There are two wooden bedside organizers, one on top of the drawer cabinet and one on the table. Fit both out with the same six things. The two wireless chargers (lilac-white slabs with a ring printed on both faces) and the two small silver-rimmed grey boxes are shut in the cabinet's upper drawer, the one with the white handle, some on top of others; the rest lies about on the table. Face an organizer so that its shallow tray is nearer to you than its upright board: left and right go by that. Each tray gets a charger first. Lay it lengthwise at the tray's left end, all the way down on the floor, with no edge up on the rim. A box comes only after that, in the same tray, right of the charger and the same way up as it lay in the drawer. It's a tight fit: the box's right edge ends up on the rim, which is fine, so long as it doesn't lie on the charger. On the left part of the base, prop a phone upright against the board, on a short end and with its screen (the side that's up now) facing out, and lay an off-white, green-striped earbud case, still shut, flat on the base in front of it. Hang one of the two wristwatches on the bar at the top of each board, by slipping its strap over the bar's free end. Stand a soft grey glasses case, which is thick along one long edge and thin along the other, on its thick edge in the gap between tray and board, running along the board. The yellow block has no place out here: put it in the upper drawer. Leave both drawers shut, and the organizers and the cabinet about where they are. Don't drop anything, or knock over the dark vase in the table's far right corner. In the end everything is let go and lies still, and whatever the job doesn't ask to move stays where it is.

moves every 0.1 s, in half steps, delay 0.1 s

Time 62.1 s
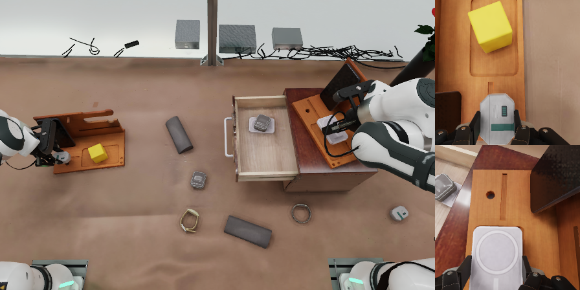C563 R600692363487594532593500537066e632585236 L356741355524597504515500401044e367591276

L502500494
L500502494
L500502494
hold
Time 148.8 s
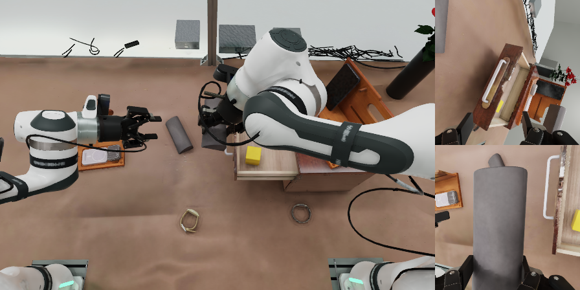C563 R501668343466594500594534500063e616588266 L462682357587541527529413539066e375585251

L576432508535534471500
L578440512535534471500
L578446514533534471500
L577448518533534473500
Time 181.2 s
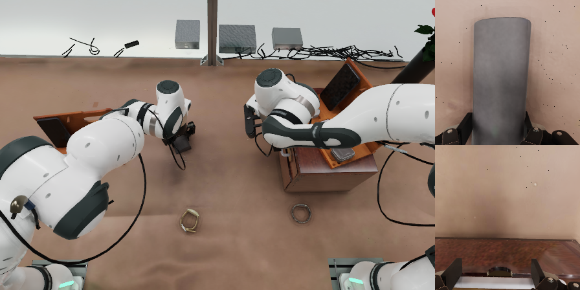C563 R561726369525597500497501600088e614600293 L468755380500600500589500545065e426625289

R500496506
R500492504
R500492500
R500492498
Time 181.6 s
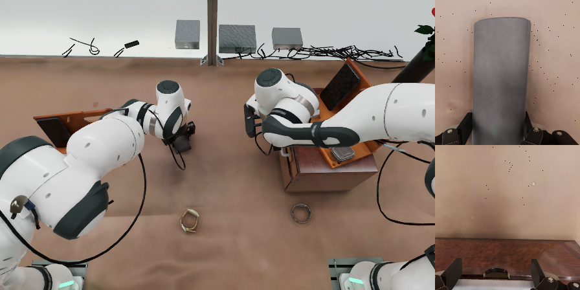C563 R561726370525597500497500600088e614601294 L468755380500600500589500545065e426625289

R500494498
R500494496
R500496496
R500496494
R500496494
R500498494
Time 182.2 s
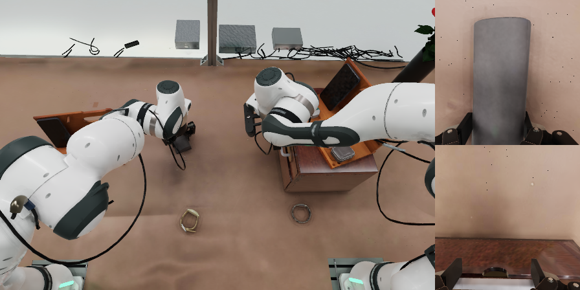C563 R561725371526597501497500600088e614601294 L468755380500600500590500545065e426625289

R500498496
R502500496
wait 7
R486494496 L500492502
R470488495 L500482502
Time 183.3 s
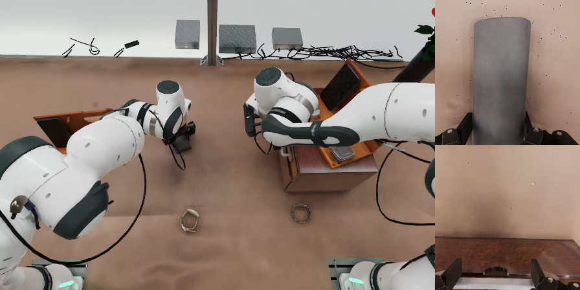C563 R561725371526597500496501600088e614601294 L468755380500600500590500545065e426625289

R454456503504500502500 L502450498496494502490
R438426510506498504500 L504418496492490504490
R449390522516492512477 L508394484482476507490
R467366529521486517477 L513382476474466511490
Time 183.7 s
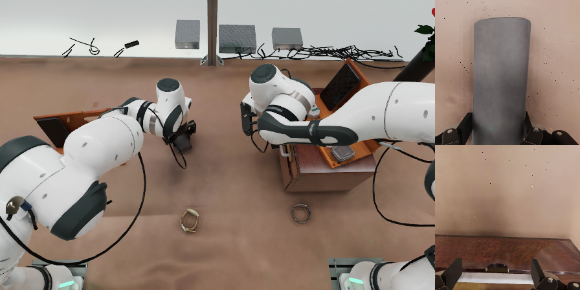C563 R557718371527596503494499600086e614599291 L470750379501600497588501548065e425623289

R482352513525482521478 L517386471470460513490
R488346494527480525500 L521396467470458515490
R483370467525482525500 L521416469472462515490
R480394449523482523500 L521432471474466515490
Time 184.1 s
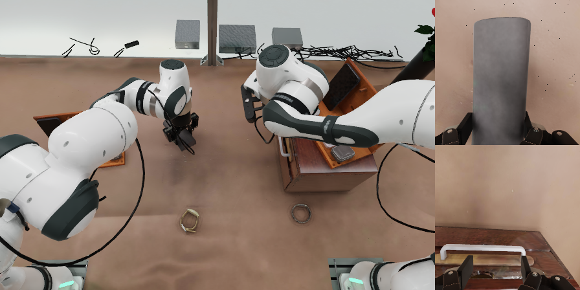C563 R555698375521597514487488598065e617593281 L473736373499599483578511562065e423620288

R474414441521484521500 L521440475476468513490
R477448455515488516500 L512460488482476509490
R470452449517488519500 L521458483478472507490
R460448441519486521500 L531454471472466509490
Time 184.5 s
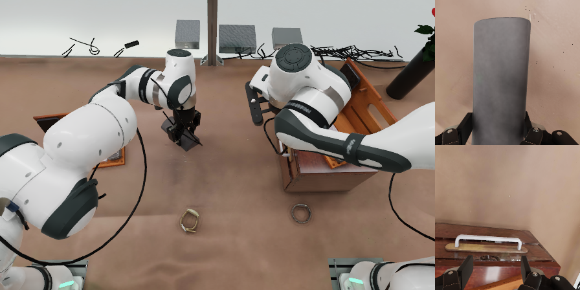C563 R553684368514596524480479596065e620587265 L476727367497596473568522570065e423620288

R452448436519486521500 L541444459468460511490
R454446431519486519500 L549440456466458511490
R466462449515490516500 L539458473474468509490
R465468451513490516500 L537458471474468509490
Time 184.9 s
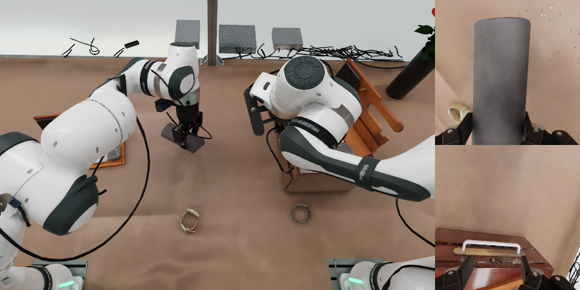C563 R548677359507595532475471592065e623585253 L482719360500591459553535578065e422621290

R461470453513490518500 L539456465472466509490
R463478465512492516500 L531466475476472507490
R459476459513492516500 L533458469474470509490
R456472451513490516500 L537452463470466509490
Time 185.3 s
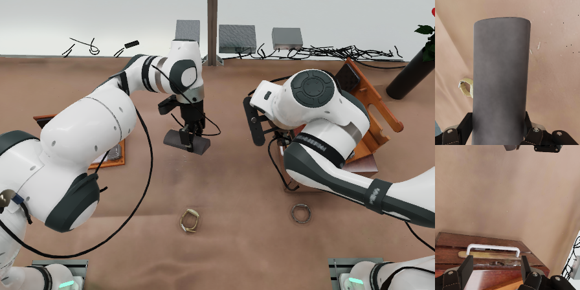C563 R545673353503593536472466590065e625584245 L487713354504586450539545580065e422623292

R461478461512492516500 L529462473476474507490
R457476453513492516500 L533456469474472509490
R456474451515492518500 L537448461470468509490
R461478459511494518500 L529456469474474507490
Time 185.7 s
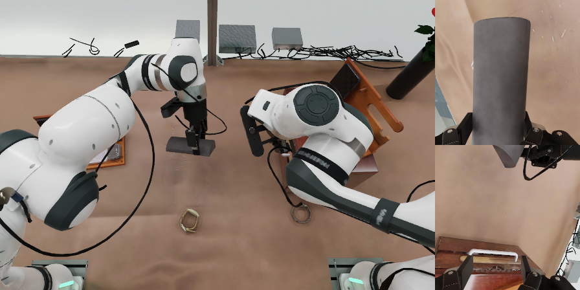C563 R541670347498591541469461587065e626585239 L492707348510580441525555580065e421623292

R457478453513494518500 L531450465474472509490
R454476449513494518500 L533440459470468509490
R457480459511496518500 L525446467474474507490
R453480453511496518500 L527436461472470507490
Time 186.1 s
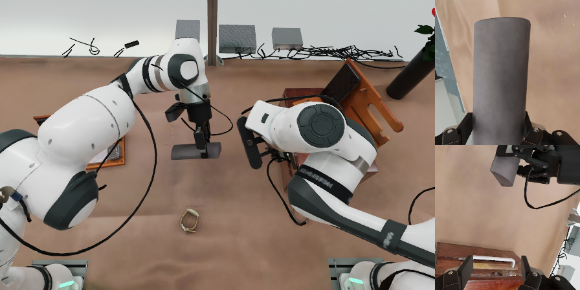C563 R537668341494589545466456583065e628585234 L498703342516574435511565576065e421623292

R450478448513494520500 L529426455470466507490
R457482459511496518500 L519436461474472505490
R453482453511494518500 L519430455472470507490
R452480448513494520500 L524424449468466507490
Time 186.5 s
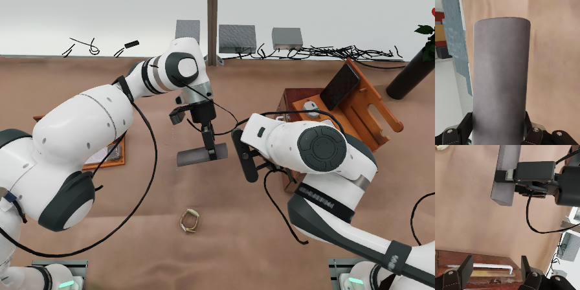C563 R532667335489587548465451580065e630586230 L504696337524567430498572569065e420621291

R457482459511496518500 L517436459474472505490
R453482455511494518500 L521432457472470505490
R450480450513494518500 L527426457472466507490
R440480444515492520500 L529424457470464507490
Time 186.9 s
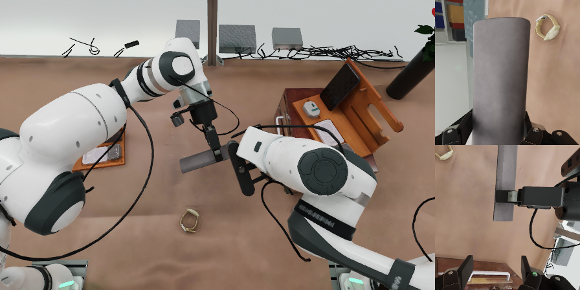C563 R527666330485584551464447576065e631587226 L508688332533559426487580558065e418616289

R434482440517490521500 L527426459472466507490
R434484440517490521500 L515444470480476505490
R434484444519490521500 L507462482488486504490
R453484463515494516500 L500476490494492502490
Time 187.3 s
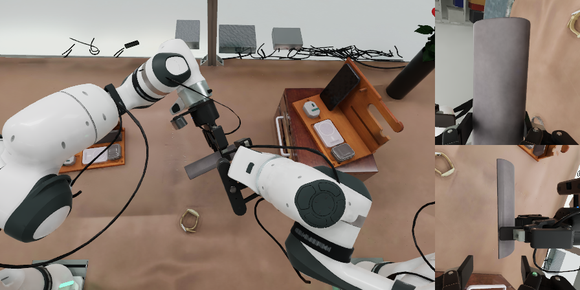C563 R519665321478581555463441572065e631588223 L512680327541552425477586546065e415611286

R455486469515494516500 L502482496496494500490
R457484477515494516500 L502484496496496500490
R455484479515494516500 L502484496
R464486485512496514500 L502484498
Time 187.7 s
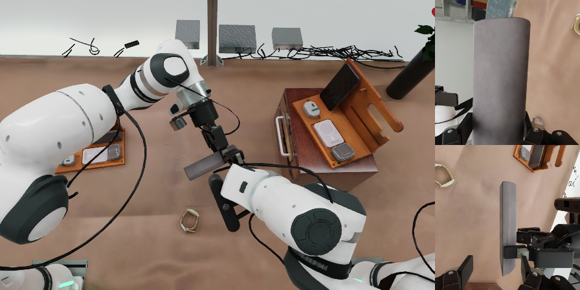C563 R513665315473577558462436567065e631589221 L512680326542551425475586545065e415610285

R466486489512496514500 L500488498
R468484491512496514500 L500492498
R468484491512496514500 L498496498
R468486489510498514500
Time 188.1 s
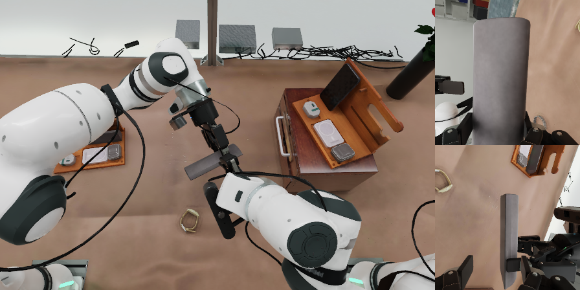C563 R510666313470575559462434565065e629589220 L512678326543550425475586544065e414610285

R468486489510498514500
R468484491510498514500
R468482491510496514500
R472480493508496514500
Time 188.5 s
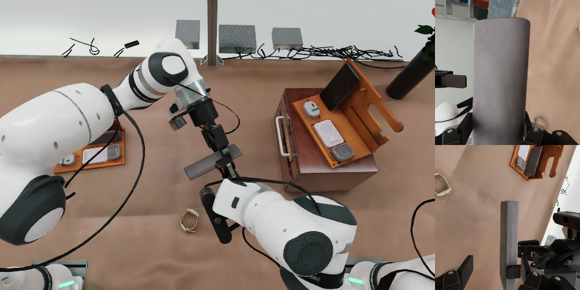C563 R507667312469574560462432563065e628589219 L512678326543550425475586543065e414609285

R478480495508498512500
R480480497506498512500
R482480499506500512500
R482480499506500512500
R482480499506500512500
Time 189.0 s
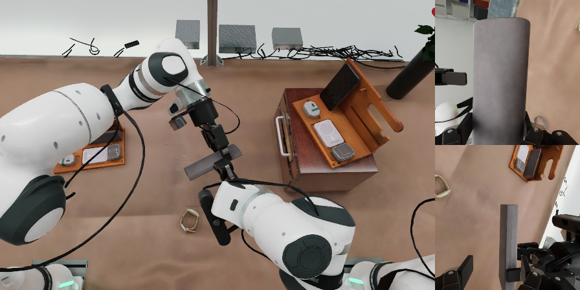C563 R506666311468573561462431562065e628589219 L512678326543550425475586543065e414609285

R486482498506500510500
R492488498504500506500
R498492498
hold
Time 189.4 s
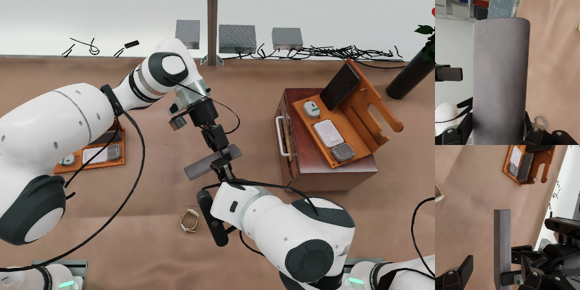C563 R504664311465570562465429561065e627590218 L512678326543550425475586543065e414609285

hold
hold
hold
hold
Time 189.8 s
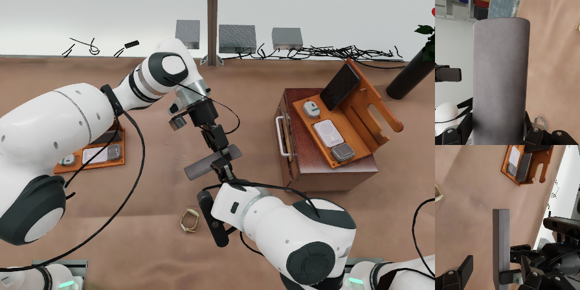C563 R504664311464570562465428560065e627590217 L512678326543550425475587543065e414609285

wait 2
R488512508504500500500
R478524513508502498500
R469534517510504496500
R463538519512506496500
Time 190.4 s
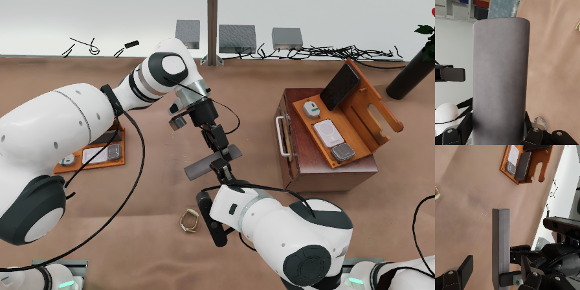C563 R503666312465568565465427558065e625591217 L512678326543550425475587543065e414609285

R461532527508504498500
R461522531
R467510529
R469504525
